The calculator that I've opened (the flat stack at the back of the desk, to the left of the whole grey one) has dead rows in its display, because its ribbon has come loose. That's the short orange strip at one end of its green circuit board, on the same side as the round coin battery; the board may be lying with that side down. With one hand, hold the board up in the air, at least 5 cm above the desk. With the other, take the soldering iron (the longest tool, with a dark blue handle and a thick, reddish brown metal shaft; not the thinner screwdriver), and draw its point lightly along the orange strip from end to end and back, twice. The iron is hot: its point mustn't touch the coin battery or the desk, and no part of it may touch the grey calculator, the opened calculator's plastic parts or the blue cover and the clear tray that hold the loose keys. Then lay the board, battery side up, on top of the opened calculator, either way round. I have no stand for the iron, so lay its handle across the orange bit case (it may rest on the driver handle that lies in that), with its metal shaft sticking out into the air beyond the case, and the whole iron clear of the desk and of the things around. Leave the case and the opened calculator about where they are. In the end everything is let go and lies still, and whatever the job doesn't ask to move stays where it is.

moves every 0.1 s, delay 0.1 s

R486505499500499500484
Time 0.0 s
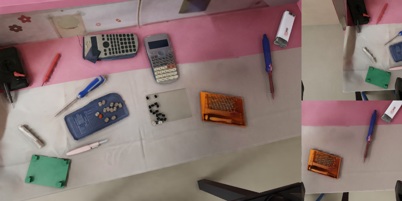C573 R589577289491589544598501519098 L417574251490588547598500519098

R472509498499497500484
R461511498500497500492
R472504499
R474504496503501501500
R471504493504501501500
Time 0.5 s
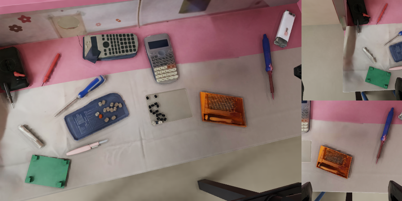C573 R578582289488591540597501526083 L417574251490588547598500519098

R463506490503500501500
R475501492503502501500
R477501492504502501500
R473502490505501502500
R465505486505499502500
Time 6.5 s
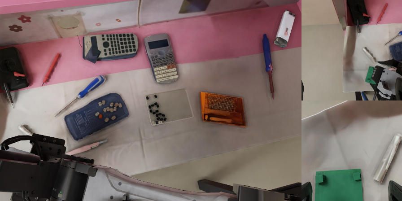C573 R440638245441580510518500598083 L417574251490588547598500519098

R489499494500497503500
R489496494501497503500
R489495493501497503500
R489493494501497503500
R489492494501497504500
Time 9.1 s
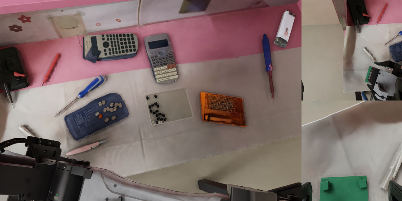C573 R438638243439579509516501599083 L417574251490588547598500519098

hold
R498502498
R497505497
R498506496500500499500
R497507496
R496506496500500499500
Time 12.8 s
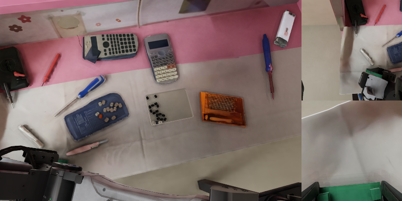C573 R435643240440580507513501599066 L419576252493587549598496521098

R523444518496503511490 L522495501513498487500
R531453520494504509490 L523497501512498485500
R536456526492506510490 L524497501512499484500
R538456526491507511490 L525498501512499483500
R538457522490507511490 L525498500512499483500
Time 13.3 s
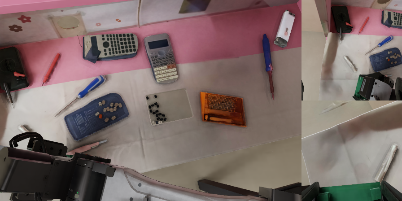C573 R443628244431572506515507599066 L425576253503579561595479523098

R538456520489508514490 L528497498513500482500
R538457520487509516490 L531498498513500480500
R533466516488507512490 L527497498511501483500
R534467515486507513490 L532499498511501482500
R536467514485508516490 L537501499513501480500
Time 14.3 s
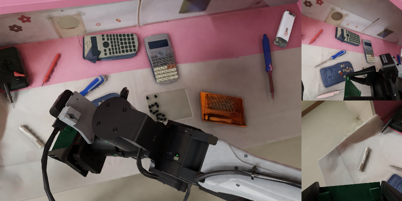C573 R463609257412546504525539589066 L447578252528549583580440509098

R535470513485508515490 L530502500510497481500
R542469516483509516490 L536508501510497479500
R543466517481509518490 L535508502509496478500
R542468515481509518490 L533509504509494479500
R542472513480509518490 L530509505509493479500
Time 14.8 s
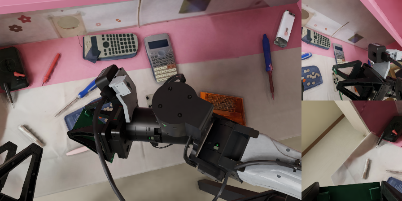C573 R476597266403524509522560577066 L466579253541521589562422490098

R539477511480509517490 L526508502507492480500
R536479512479510516490 L524507499506491480500
R533481512479510516490 L522505498506491480500
R531481513479511517490 L520506498505491481500
R531482514480511517490 L519510500502491484500
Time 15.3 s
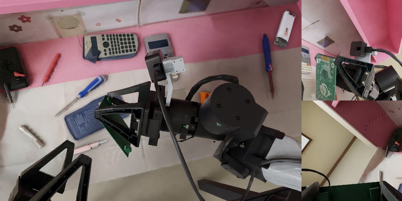C573 R486589270401506516514577562066 L480578251544497590541412477098

R532483514479512517490 L520510500501492487500
R534482515480512518490 L521510501501493490500
R535481514480511519490 L522511501501493493500
R537482513480510520490 L522515499501494494500
R537484512481509520490 L521516496501494495500
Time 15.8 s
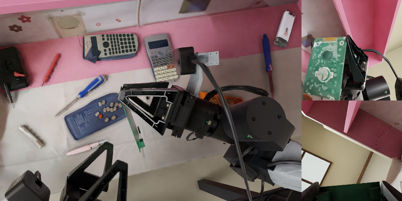C573 R494581274405487527500590543066 L493580251540484590524407472098

R530489509485507514490 L512515497499495499500
R521494507489505508490 L509510503499495500500
R516495505494504505490 L508503506501496499500
R514495504497504504490 L511501507
R514496503498504503490 L510495508
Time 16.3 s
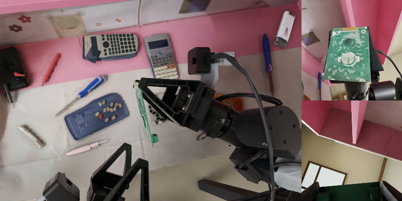C573 R499578276408479533489595530066 L500588252535485593523406476098

R514497503499504502490 L508487508503500498500
R513497503499504502490 L507485509503500497500
R513497502499504501490 L507485509503501498500
R513497502499504501490 L506485510503501498500
R513497502500504502490 L506485510503501498500
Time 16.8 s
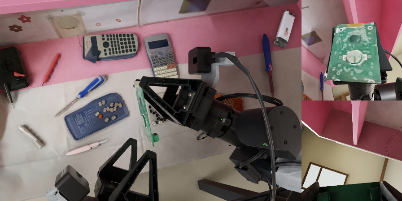C573 R500578276408478534488595530066 L501587254534484593523406475098

R513498502500503501490 L506488508502502498500
R512499502499503501490 L505489506502502498500
R512499502499503501490 L505489504502502498500
R512498502499503501490 L505490503502502498500
R512499502499503501490 L504490503502501498500
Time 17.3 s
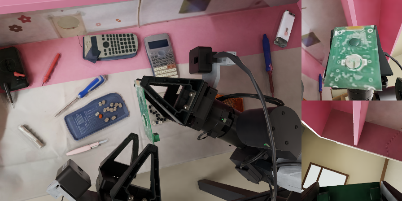C573 R500578276408478534488595530066 L502586256534484593523406475098

R512498502500503501490 L504490502
R512499502500503501490 L504489502502501498500
R512499502500503501490 L503489502502501498500
R512499502499503501490 L503489502502501498500
R512499502500503501490 L503489502502501498500
R512499502500503501490 L503489502502501498500
R512499502500503501490 L503489502502501498500
R512499502500503501490 L503491502
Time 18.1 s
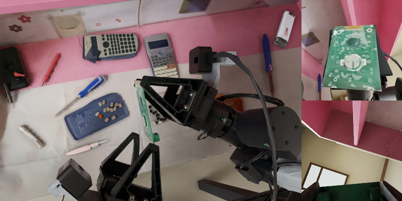C573 R500578276408478534488595530066 L503585256534483592522406474098

R512499502500503501490 L502495501
R510497501 L501497501
R507495500 L501498501
R504497501 L500498501
R502499501
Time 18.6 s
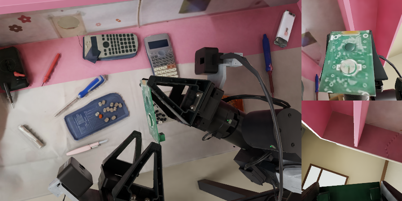C573 R502578277409477535488595530066 L503584256534482592521406474098

R502500501
R502499501
R502500501
R502500501
R502500501
R502500501
R502500501
R502500501
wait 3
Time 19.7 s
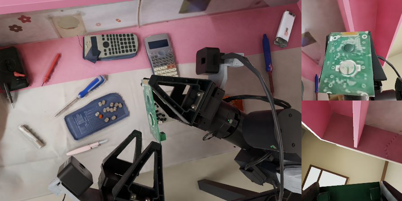C573 R503578277410477536488595530066 L503584257535482592521406473098

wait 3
L501499502501500500500
L501499505
L502500506502500500500
L503502507
L504503508502500501500
L504502507
L504502507503500501500
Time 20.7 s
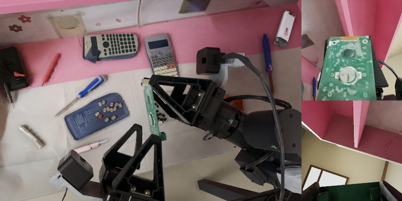C573 R503578277410477536488595530066 L503583260534479592520406472098

L503502508503500502500
L503504507502500503500
L504502507502500503500
L505500507
L505501506
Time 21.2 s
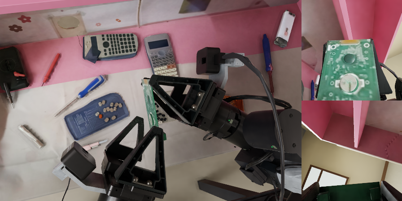C573 R503578277410477536488595530066 L504583262533477592520407470098

L504501506
L504502507
L504502507
L504504504
L503505502
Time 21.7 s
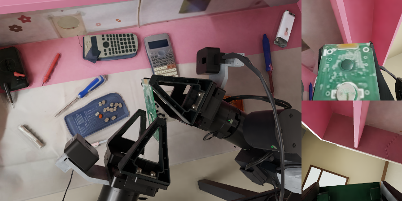C573 R503578277410477536488595530066 L505581265533476591520407468098

L503506501
L502505501
L502505501
L502505501
L502505501
L502505501
L502505501
L501504501
hold
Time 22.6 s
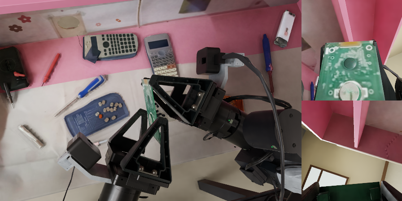C573 R503578277410477536488595530066 L505583265534477591521407469098

hold
hold
hold
L500500500500500500460
L500500499500500500460
L500500499500500500460
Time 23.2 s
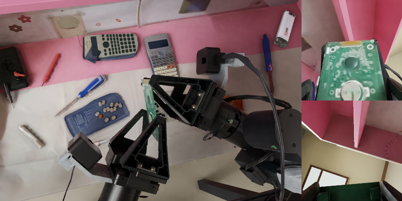C573 R503578277410477536488595530066 L505583265534477591521407469073

L499501500500500500460
L500501500500500500460
L499501500500500500460
R500499500499500500525
R500499500499500500525
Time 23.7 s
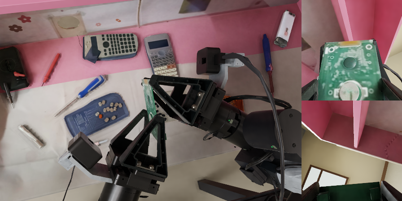C573 R503578277410477536488595530067 L505583265534477591521408468066

R500499500499500500520
hold
R499502501
R499502501
R510505496
R522507492
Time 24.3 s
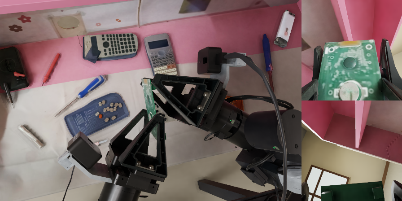C573 R503577277410477536488595530090 L505582265534476591521408468066

R531511489500500498500
R532513488
R528518498500500491500 L503502502503505505490
R523521507500500486500 L506502505507510510490
R521519512501500483460 L509505504509514515490
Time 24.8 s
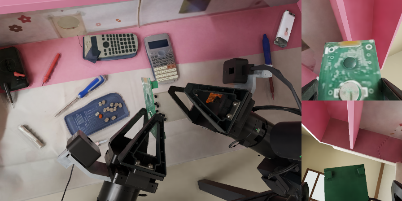C573 R517582276411483541494596528090 L505582266535475590522408466066

R520518511502499483460 L512508501511518517490
R520513509503498484476 L513509496512520518490
R520506508504497485495 L513512494512520519490
R521500507505496487500 L513514490512521520490
R521495507506496488500 L511514487512521519490
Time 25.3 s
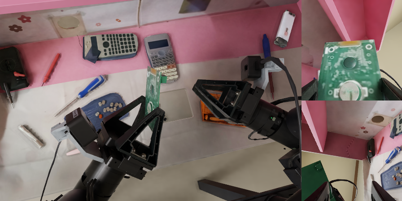C573 R528595283412510546520597517046 L506583270555472578530419449066

R521496508506496487500 L508517485513521519490
R521497509505497487500 L506518483513521518490
R522497512506497486500 L505521482512520519490
R523498513506497485500 L505522481512520520490
R524499516507497484500 L506522482512519520490
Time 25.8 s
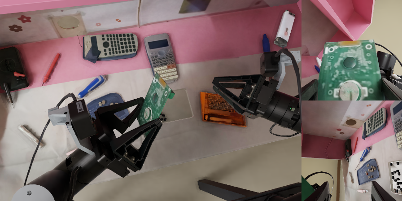C573 R540601286417531546539592509046 L505587267576475559533436431066

R525501518507497483500 L506524484512519520490
R526505517505496482500 L506524486512518520490
R527506516504495482500 L505520489513518519490
R528506517505495481500 L505513490516519517490
R530506520505495481500 L504509491517519516490
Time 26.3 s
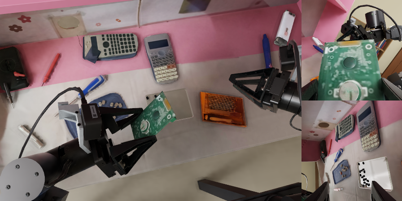C573 R553607291427551545559581503046 L505598264591491539530452418066

R531509523504496480500 L502509491518520515490
R532511525504498479500 L499508491519521514490
R532513525503498478500 L499506494520519511490
R533514524502499478500 L499505497521518510490
R535515524501499478500 L501507503519514509490
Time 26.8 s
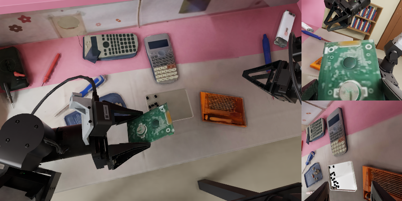C573 R566613296442569543577564501046 L505605262598507517518466408066

R536516523500499478500 L502507508519510508490
R537517523499498477500 L503507509519508508490
R537517522498498477500 L503508509518507508490
R538518522498499477500 L502507508518508508490
R538518522497499478500 L502506507518508508490
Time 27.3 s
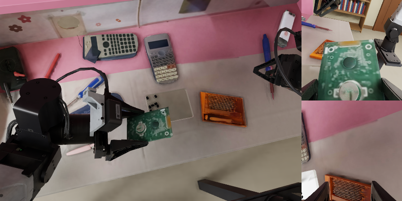C573 R580621303462583540591542498046 L505611264598519506510476403066

R539518522497500478500 L501504504518509507490
R539518522496500478500 L500502502518510507490
R539519523496500477500 L499501500517511506490
R540519524495500477500 L499500499518511505490
R534518525495500481500 L498497497518512504490
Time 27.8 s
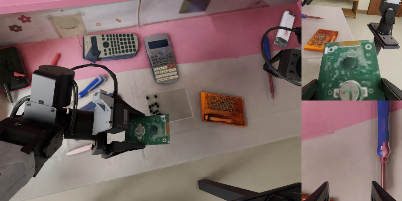C573 R593628310486592536598517495046 L504615262595530495500484401066

R529515527495500485500 L498496494516512504490
R520513527496499490500 L497492492516513502490
R514512526496499493500 L497491490516514502490
R509513525496499496500 L497497491517515503490
R506513523496499498500 L497504494518515504490
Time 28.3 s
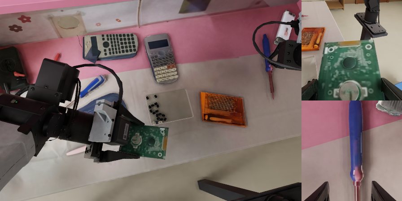C573 R601634319500595531600502493046 L503613257592536483485491401066

R504511519497499499500 L498507496516513504490
R503510515497498499500 L498510497514511504490
R503508513 L499509498511509504490
R502508512 L500509497508508504490
R502509510 L501509497506507504490
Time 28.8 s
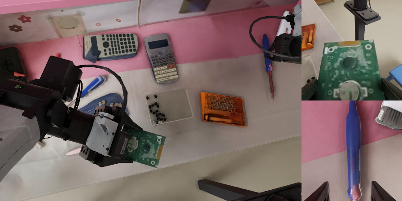C573 R602637324501596529600501494046 L501616255587544477472504404066

R502509510497499500500 L501508497505507504490
R502509511 L500508497505507504490
R502509511 L501507497504506504490
R502508508 L502504497503505503490
R502506507 L503501497501504502490
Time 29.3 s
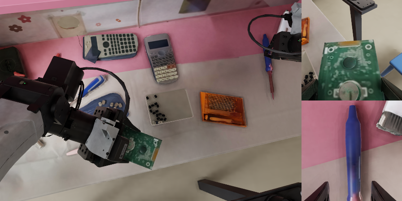C573 R603638326501596527600501494046 L499620255583550475466509406066

R502505506 L504499497
R501505506 L505499497
R501506505 L505499497
R501506505 L505498497
R501506505 L505498497
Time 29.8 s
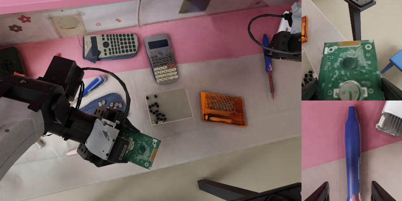C573 R603638326501596527600501494046 L499621255582551474465510407066

R501506505 L505498497
R501506505 L505498497
R501505504 L505498497
R500502503 L504498498
L503499498
L503499498
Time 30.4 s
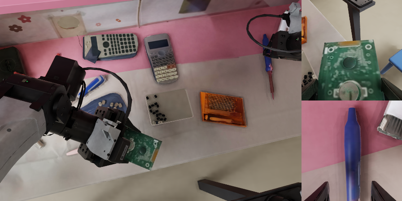C573 R603640327501597526600500494046 L499621255582551474464509407066

L503499498
L503499498
L503499498
L503499498
L503499498
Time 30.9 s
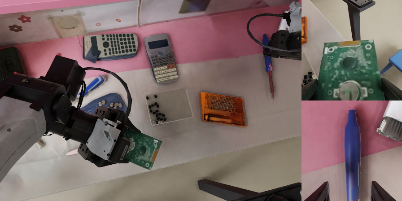C573 R603639327501597526600500494046 L499621255582551473464509407066

L503499498
L502499499
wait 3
R501503499
R501506499498500500500
R501508498
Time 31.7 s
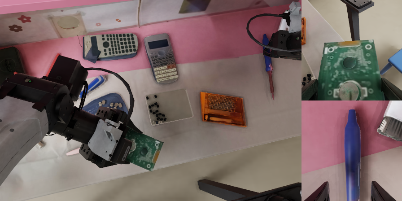C573 R603640327501597526600500495046 L500620254581551472463509408066

R502510498498501500500
R503509498498501500500
R503508497
R503508497498501500500
R503507497
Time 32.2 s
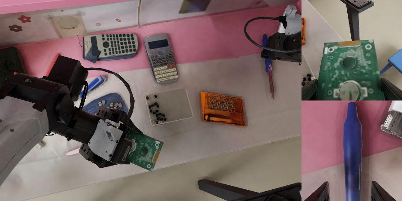C573 R603643327501597523600500495046 L500620254581551472463509408066

R502509497498501500500
R502509497
R502509497498501500500
R502508497
R502509497498501500500
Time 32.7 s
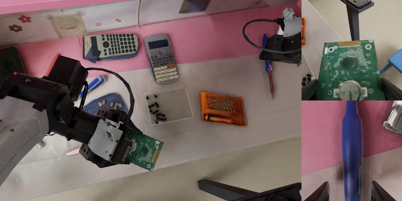C573 R603645326501598521600501494046 L500620254581551472463509408066

R502509497
R502509497498501500500
R502508497
R502508497498501500500
R502509497
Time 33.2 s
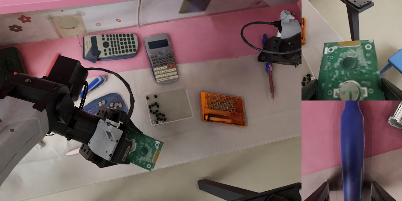C573 R603648326500598518600501494046 L500620254581551472463509407066

R502509497498501500500
R500500500500500500500
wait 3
R500500500500500500460
R500500500500500500460
R500500500500500500477
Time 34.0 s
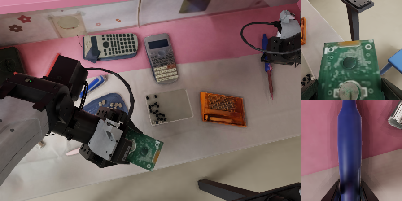C573 R603648326501598518600500494021 L500620254581551472463509407066

R500500500500500500480
R500500500500500500481
R500500500500500500481
R499486498504500500490
R499472497507500500490
R497467483508500499490
R496463469509500499490
R497470473508500499490
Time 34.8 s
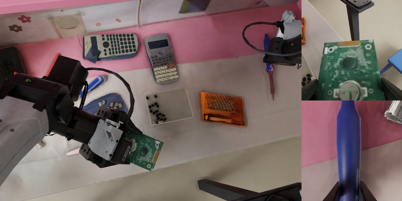C573 R603644323501598521600500494020 L500620254581551472463509407066

R491474474510499501490
R486477471511497503490
R485479470509497504490
R476471475514494507490
R467468477518491510490
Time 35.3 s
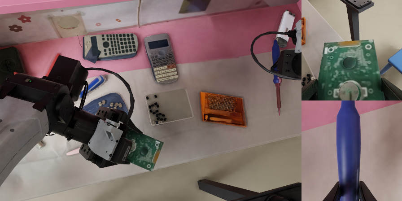C573 R601634311499595533600502496020 L500620254581551472463509407066

R459469473518489512490
R456469474519487512490
R464478479514489510490
R464481478513489510490
R463482477515488511490
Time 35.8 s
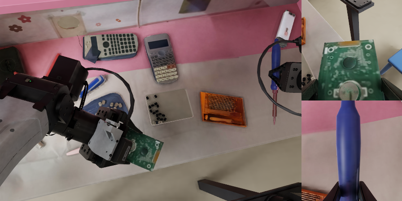C573 R590624304486586550599512507020 L500620254581551472463509407066

R466484478513489510490
R465481478514489510490
R463480477515489511490
R467484478512490510490
R466482477512490511490
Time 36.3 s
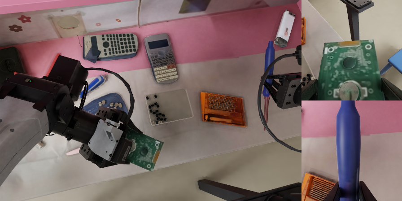C573 R578616296469571563595518525020 L500620254581551472463509407066

R465482476513490511490
R469485477511491510490
R468483477512490511490
R466484475512489512490
R471489477510491510490
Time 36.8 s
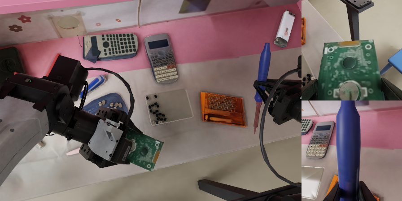C573 R568609290457557570590521538020 L500620254581551472463509407066

R470488477511490510490
R468487476512489510490
R474491478509491509490
R474489479510491509490
R471488479511491509490
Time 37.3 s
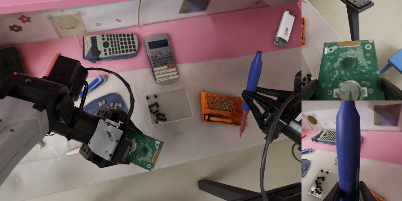C573 R556602283441539571581522555020 L500620254581551472463509407066

R476492480509493507490
R476489478510493509490
R474485477512493511490
R470480472514491513490
R471480471513491513490
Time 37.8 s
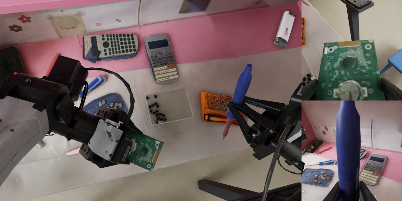C573 R541592272425515565566518573020 L500620254581551472463509407066

R472481473512491513490
R472481475513491513490
R471482477513491511490
R469490478512491508490
R471493476512492507490
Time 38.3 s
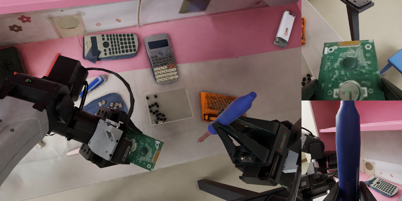C573 R528578262416486552551512585020 L500620254581551472463509407066

R475494475512493507490
R484500481509496504490
R489502482507497503490
R491503481506497503490
R491503480505496503490
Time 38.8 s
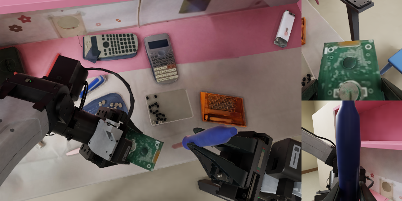C573 R518573254413471540541504591020 L500620254581551472463509407066

R494505484504497502490
R496509490502498500490
R498512493500499499490
R499514494499499498490
R500512493499499498490
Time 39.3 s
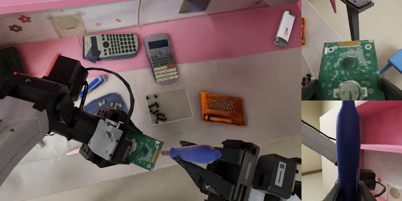C573 R513575250411470535537500593020 L500620254581551472463509407066

R500512493499498498490
R500512493
R500512494
R502509493
R504506494
